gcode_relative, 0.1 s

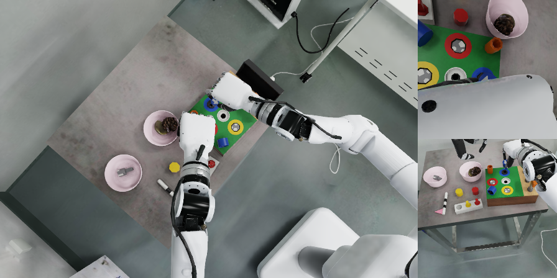R 614 -42 136, 26 43 -86, 94 11 34, 24, tips -39 127 189, -45 170 207, -50 121 152, -70 125 143, -91 131 136. L 547 63 239, 5 -19 -98, 62 -76 18, 24, tips 22 99 201, 22 159 213, 33 118 159, 55 122 155, 77 127 151. Camera 441 145 1001, 12 -11 -99, -69 -73 0

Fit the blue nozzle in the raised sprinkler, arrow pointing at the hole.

T1 G91 G1 X4.0 Y-1.3 Z-2.4 A1.4 B2.7 C-1.8 S0.0
T2 G91 G1 X0.0 Y0.0 Z0.0 A0.0 B0.0 C0.0 S30.0
